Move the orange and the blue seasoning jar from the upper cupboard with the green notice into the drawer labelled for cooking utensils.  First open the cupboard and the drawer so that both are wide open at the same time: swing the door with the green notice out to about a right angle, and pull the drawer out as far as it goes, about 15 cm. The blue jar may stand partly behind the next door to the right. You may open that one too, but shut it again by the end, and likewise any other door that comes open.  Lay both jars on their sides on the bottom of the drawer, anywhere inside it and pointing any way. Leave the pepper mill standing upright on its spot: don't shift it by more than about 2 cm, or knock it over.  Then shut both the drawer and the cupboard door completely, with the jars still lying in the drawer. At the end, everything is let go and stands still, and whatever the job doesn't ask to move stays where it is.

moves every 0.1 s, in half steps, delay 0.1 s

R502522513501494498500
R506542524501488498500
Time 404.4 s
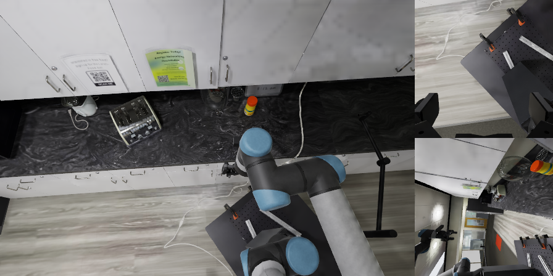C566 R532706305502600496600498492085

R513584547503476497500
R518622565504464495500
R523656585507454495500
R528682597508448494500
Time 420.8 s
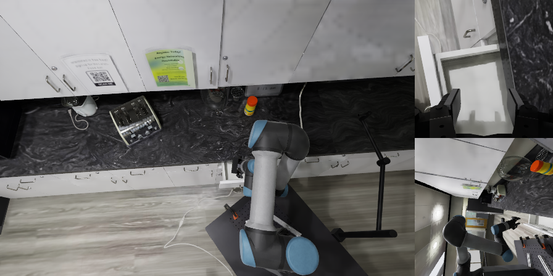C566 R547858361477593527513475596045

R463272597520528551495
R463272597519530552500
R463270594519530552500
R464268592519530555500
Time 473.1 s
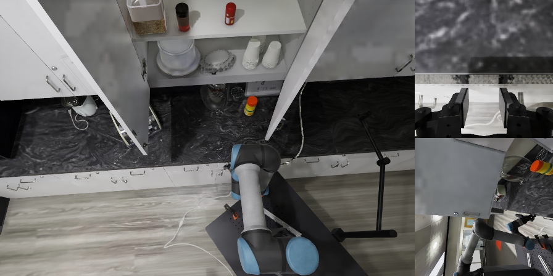C566 R544903376497588547600500507030

R499498510
R499498507
R499498504
hold
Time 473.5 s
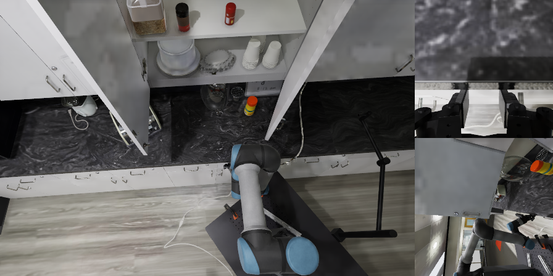C566 R544903377497588548600500507030

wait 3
R500492484
R503488469
R503456456
R504424449
R501378449503500500500
R499342452
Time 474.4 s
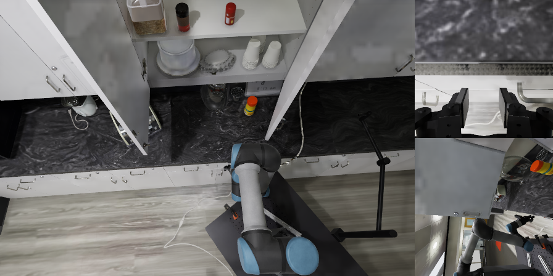C566 R544899373496588548600500507030

R485306471508504499500
R471282491514506499500
R457264511518508500500
R447252526523508501500
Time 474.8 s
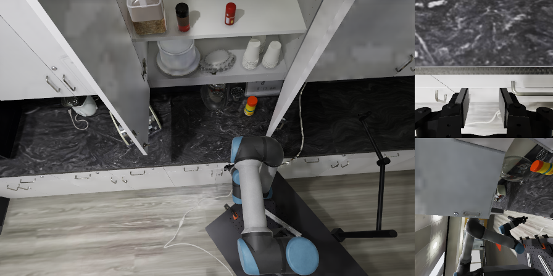C566 R543878369497586551600500506030

R442246535526508501500
R439244538528508500500
R442242538528510500500
R445240534531510500500
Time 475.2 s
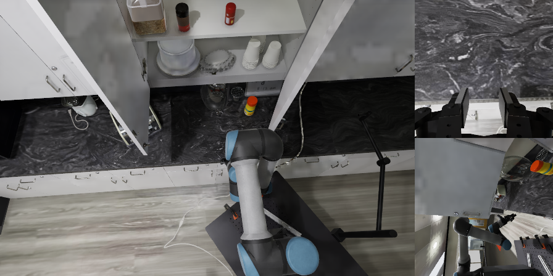C566 R536849373498580559600500503030

R452238532533512499500
R457236529535512498500
R467234527539514497500
R473234522541516495500
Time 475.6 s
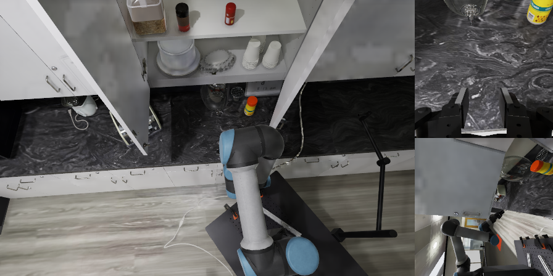C566 R530818377501572570600499499030

R482232519544518495500
R490232515546518495500
R498230512549520494500
R504230508550520493500
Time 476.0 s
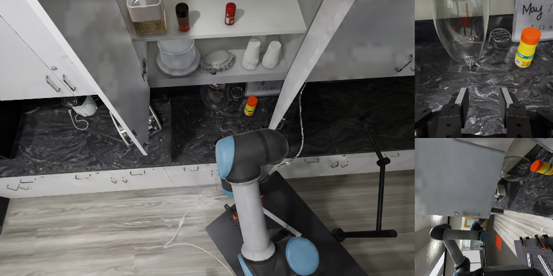C566 R527786381508558581600498492030

R509230505553520493500
R512230505553522493500
R524236494552522491500
R536242486552524491500
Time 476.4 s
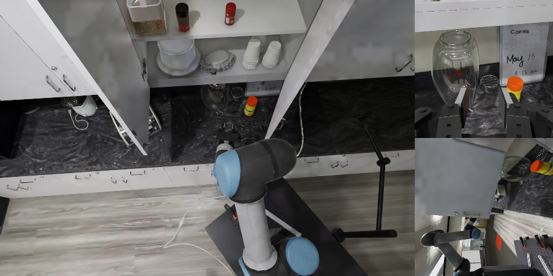C566 R527754382516539591599498483030

R558258468547524490505
R578274454545524491505
R601300436539524491510
R617322423536524491510
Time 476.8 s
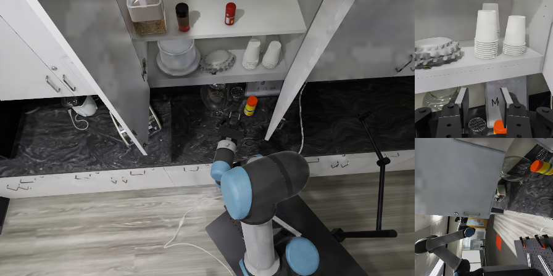C566 R533725380526519595596498474031

R632352412531524492512
R641376404525522492510
R648410405518518494509
R651440408514516496507
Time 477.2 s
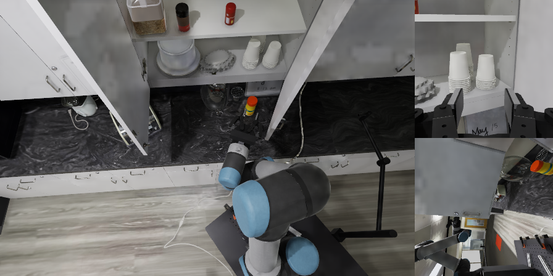C566 R547706370535505593594500465041

R635468423510510498505
R618488435507506498500
R583496455
R551500470
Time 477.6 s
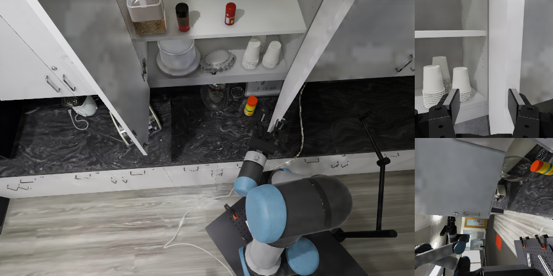C566 R564701361540500592592500460047

R530500483
R516500490
R508500494
R505500497
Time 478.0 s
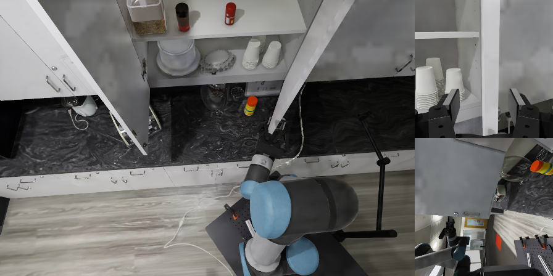C566 R568701358540500592592500460047

R503500497
R503498497
hold
hold
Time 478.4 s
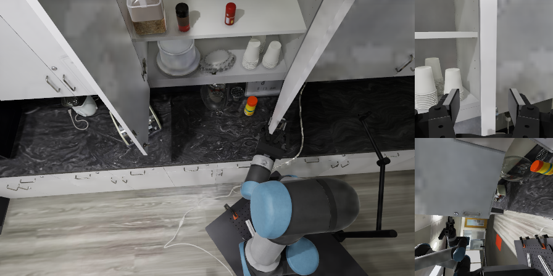C566 R569701358540500592592500460047

hold
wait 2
R510502519
R519502537
R530502557
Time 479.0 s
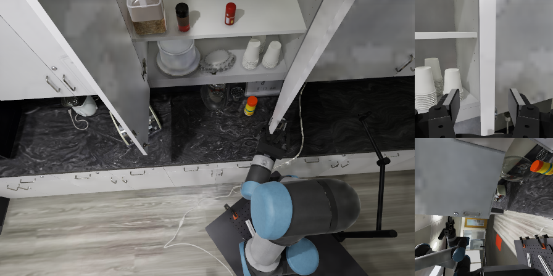C566 R569701358540500592592500460047

R539502572
R540502573
R540502570
R529504553497500500481
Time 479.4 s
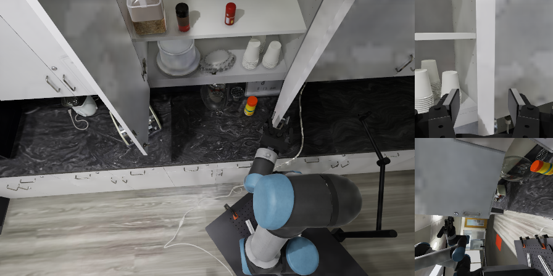C566 R573700365540499592592500460047

R519504537497500500481
R510504522497500500481
R505504512
R502504507500500500488
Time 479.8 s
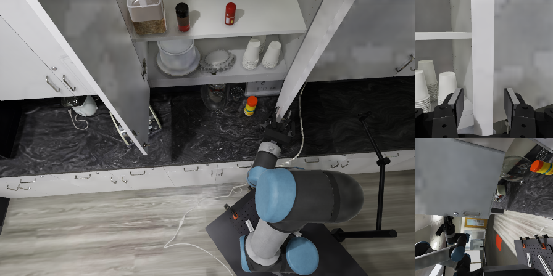C566 R576700370540500591591500460034

R502504504
R500504503
hold
hold
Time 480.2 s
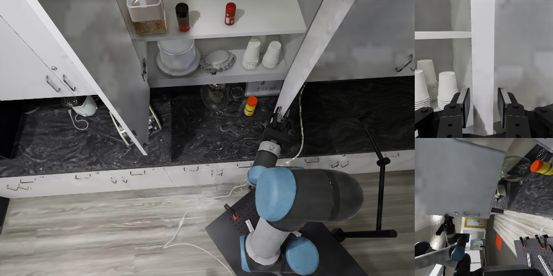C566 R576701371540500591591500460028

hold
hold
hold
hold
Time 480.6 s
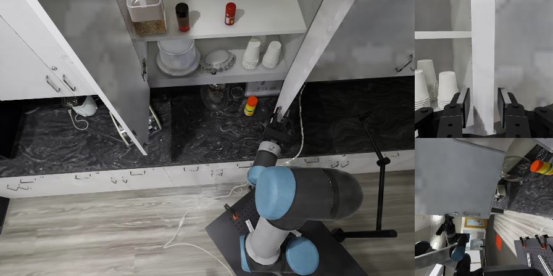C566 R576701371540500591591500460028

hold
R490500505500502500500
R482500509
R462500517500508500500
R447500526500510500500
R425500539500516500500
R406500549500520500500
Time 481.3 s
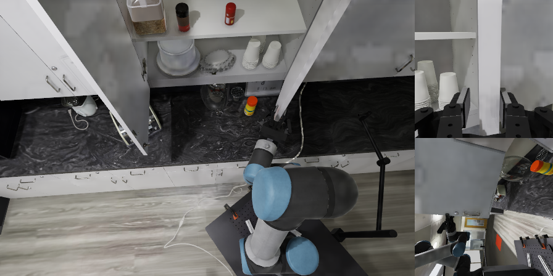C566 R573701373543500590590500457028

R386502566498524499500
R373502579498528499500
R364502592498528499500
R361502603499528502500
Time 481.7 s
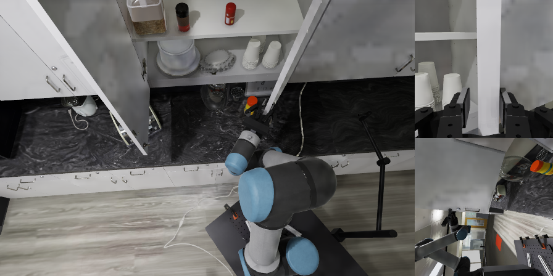C566 R561701380551500586586500449028

R365502614499524502506
R368502622500520500506
R378502630500516500509
R384502638500514500509
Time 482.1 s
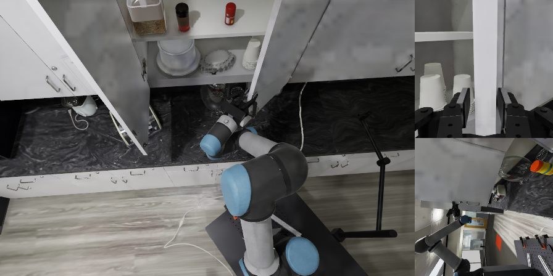C566 R545701394560500580580500440029

R396502645498512499510
R404502652498512499507
R415502656498510499509
R425502660498510499507
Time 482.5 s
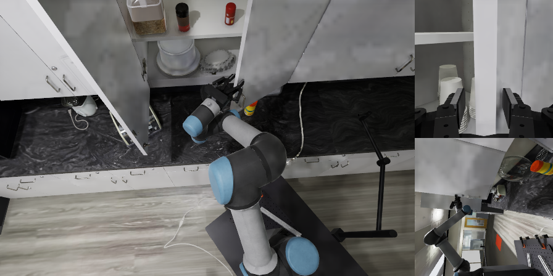C566 R532701411564500577577500436037

R439502653500506500509
R450502646500504500507
R462502638500502500509
R473502631500502500507
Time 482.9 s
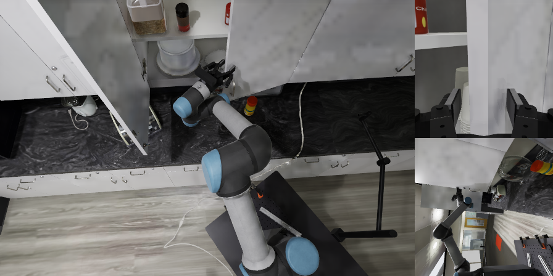C566 R524701430566500575575500434045

R483502619498502499507
R489502609498500499505
R493504589
R496504573
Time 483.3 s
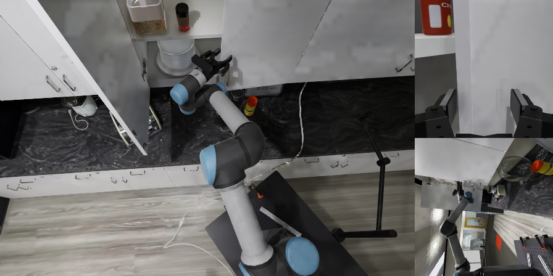C566 R521701445567500574574500433051

R498504548
R500504531
R501504517
R501504508
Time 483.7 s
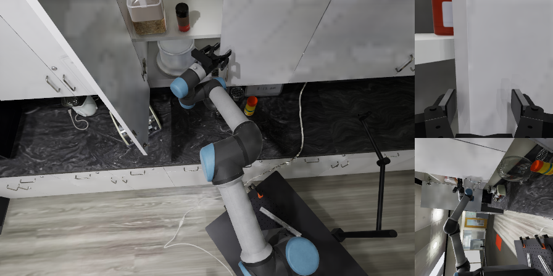C566 R521701451567500575575500433052

R500504506
R502504504
R500502503
hold
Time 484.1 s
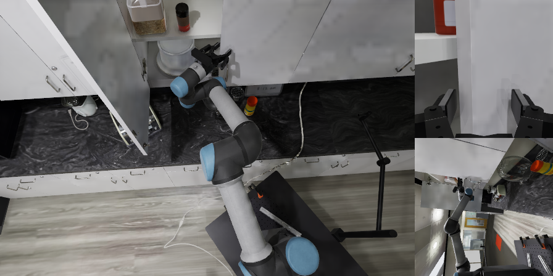C566 R521701452567500575575500433052

hold
hold
R491500492500500500514
R480500486500500500514
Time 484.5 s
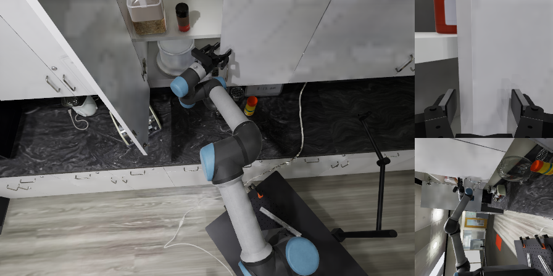C566 R521701452567500575575499433052

R465500468500500500514
R449500452502500501514
R426500414499494502505
R409496379497488503500
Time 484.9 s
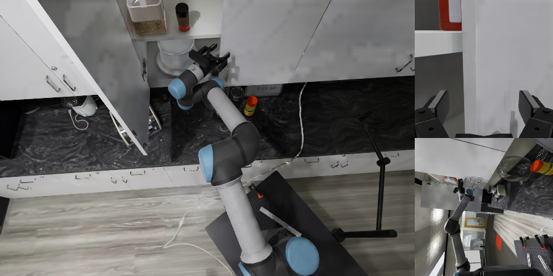C566 R518702449567500575575499433066

R398494335495476503493
R394494300492466506493
R393494276491456508490
R393496261489450507491
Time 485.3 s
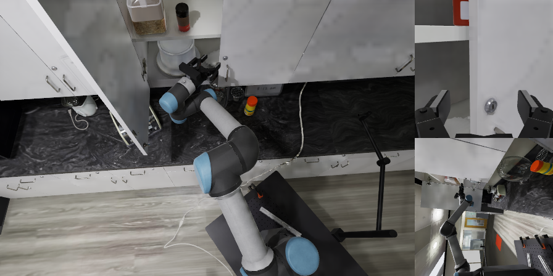C566 R506703433560503580580498440063

R395498252488448508488
R395498249488446508491
R392500249488448508488
R391504251488448508490
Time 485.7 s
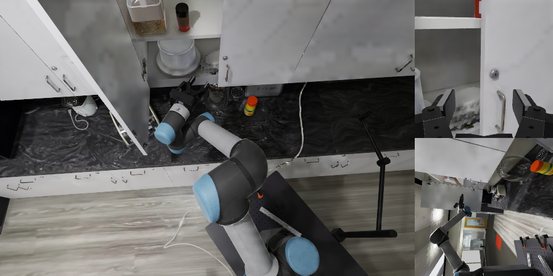C566 R493704405542509590591497458054

R382512259487452510488
R372520267485456508491
R358532283485464508488
R348544296484472507491
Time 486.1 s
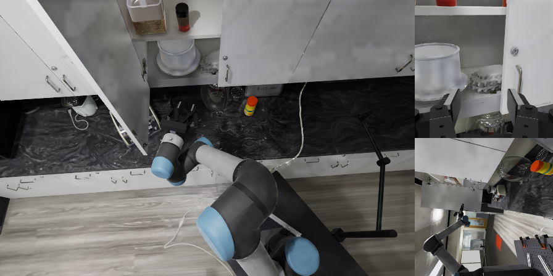C566 R478706377523516596597498477044

R334556315482482506490
R327566330482488506492
R318574349481496504491
R311582364481500504494
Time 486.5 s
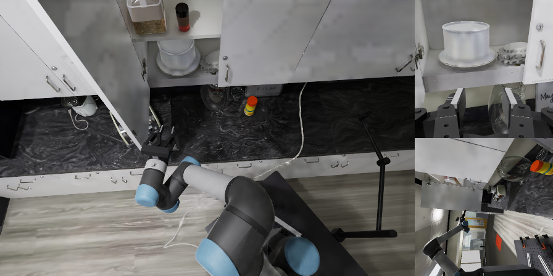C566 R459713354513524596599499486035

R298588398482510503494
R291590425483518504495
R294584462487524502500
R302576493490530502500
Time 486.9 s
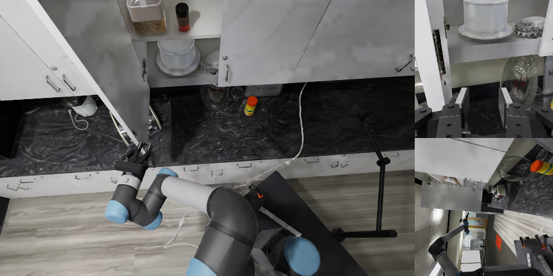C566 R435724342516532593599500483029

R336560508493528502500
R368546514496524502500
R413530510499516502500
R446516505499510502500
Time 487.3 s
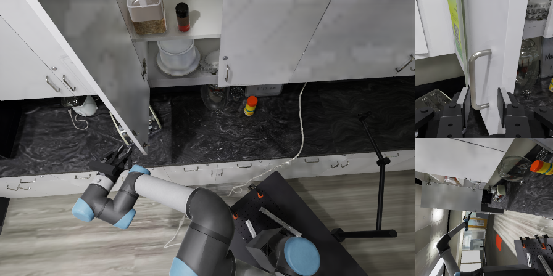C566 R414732342526536590596499472027

R470508501
R486502498
R491500498
R495500496
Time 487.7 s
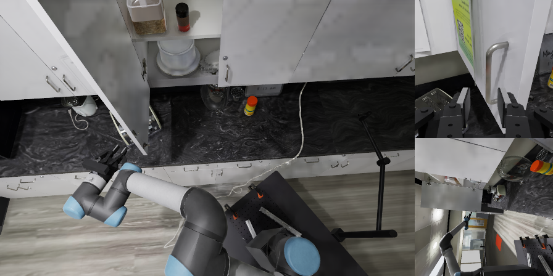C566 R409734343529536589595500469027

R497500497
hold
hold
hold
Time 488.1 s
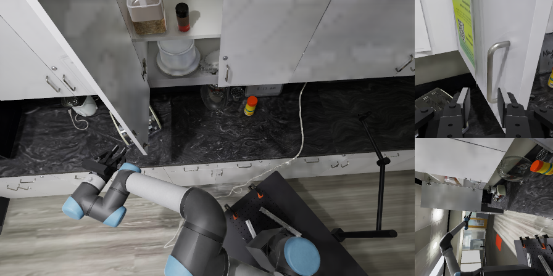C566 R409734343529536589595500469027

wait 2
R509506518501504498500
R514514536501508498500
R522522561501512498500
R528530581500516500500
R530532585500514500500
R531530584500512500500
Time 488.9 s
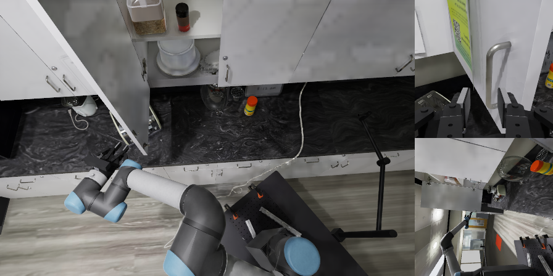C566 R411736348532536588594500465027

R529526571500508500500
R525522560
R522516542500504500485
R519510527500502500485
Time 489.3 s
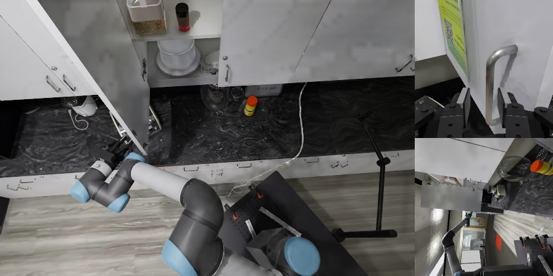C566 R414740357536536586592500462027

R517506514500502500485
R516504506
R524502502500498500492
R534500503500494500500
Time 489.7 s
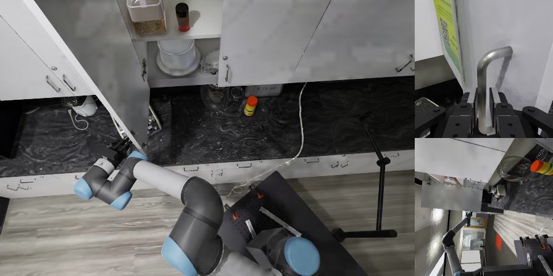C566 R416741359536536586592500461013

R557496504500488500500
R576492506502482501500
R606490511504472501500
R629488515506466500500
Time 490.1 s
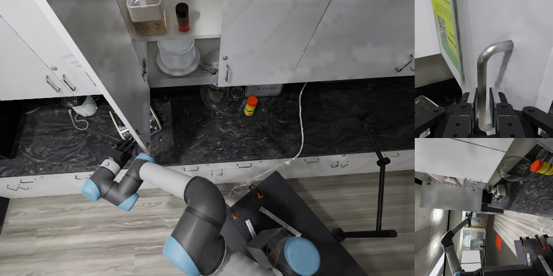C566 R421742359532536588594499466013

R653486527508458499500
R670484534511452499500
R680484547514450499500
R684482558516446500500
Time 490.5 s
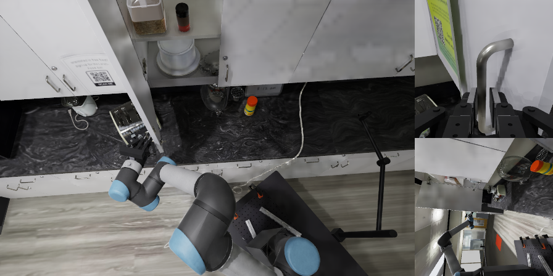C566 R437743362518534592598500481013

R682480570518446500500
R678480580518446500500
R671480592517446501500
R665480602517446501500
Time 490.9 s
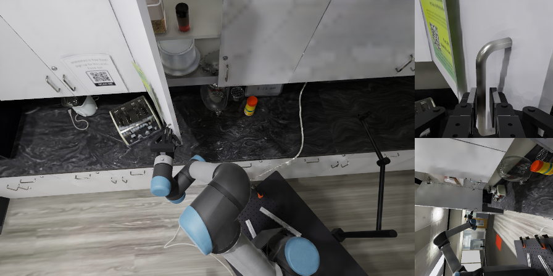C566 R459743370497529596600500504013

R656482613514448502500
R649482621512450502500
R640484631509452502500
R633486641507454501500
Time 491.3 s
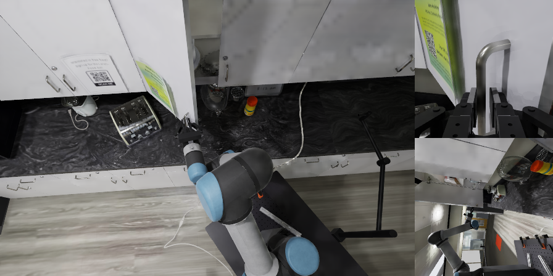C566 R477742384475524594597500526013

R622486650504454501500
R613488658504456501500
R600492660503462503500
R590494663502468501500
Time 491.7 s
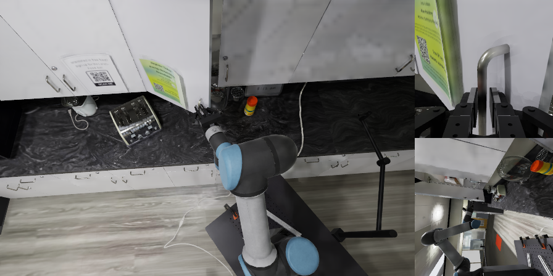C566 R491741401457522588590500544013

R575496653502476501500
R565498644502484501500
R551498635502488501500
R543498628500492500500
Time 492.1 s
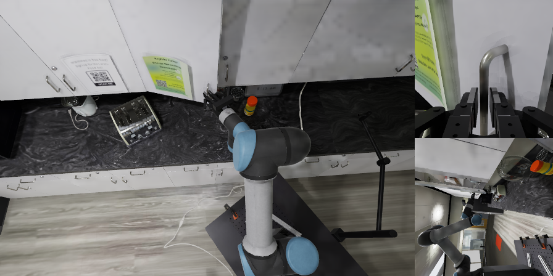C566 R501740420448521582584500554013

R534498621500494500500
R527498614500494500500
R521500596
R517500579
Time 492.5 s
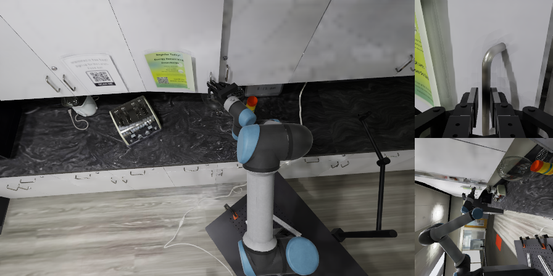C566 R504740434445521581583500556013

R512500554
R508500533
R506500521
R505502512
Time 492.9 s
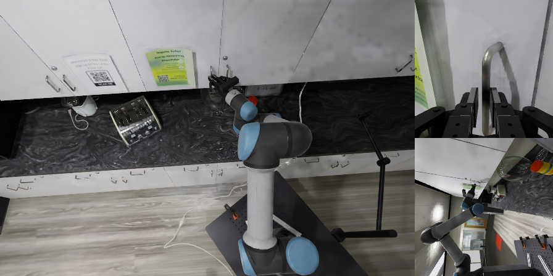C566 R506740441444521580582500557013

R505502507
R505502504
R505500504
R503500503
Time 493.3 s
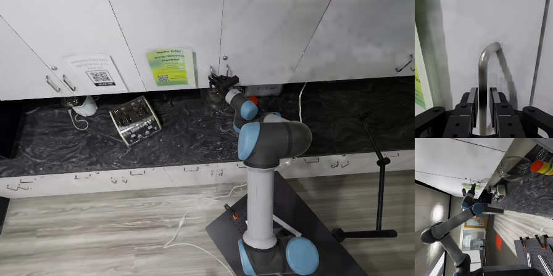C566 R506740442444521580582500557013

hold
hold
hold
R500500500500500500510
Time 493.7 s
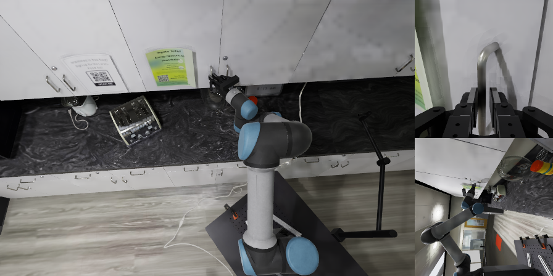C566 R506740443444521580582500557013

R498500499500500500510
R506498487500500500510
R512494476500500500510
R518492466500500500506
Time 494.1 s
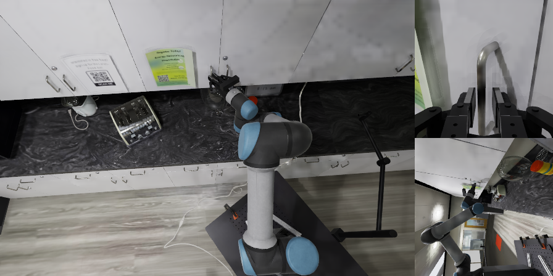C566 R506740442444521580582500557020

R523484457
R534478437502498501508
R546472421502498501508
R563470394503498500521
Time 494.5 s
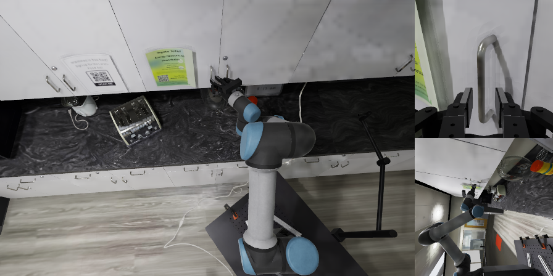C566 R510740438444522580582501557023

R577468371503500500520
R584468357503500500528
R588468349503500500525
R575470367503500500523
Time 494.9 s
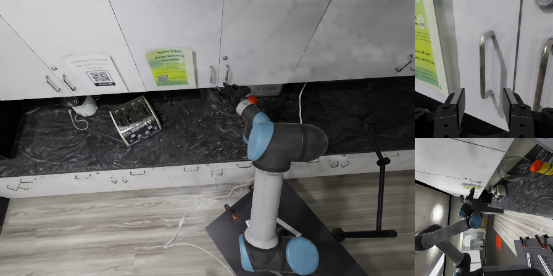C566 R519738424444521580582501557040

R561474387503498500516
R540480421503498500511
R523484451501498498505
R510486472
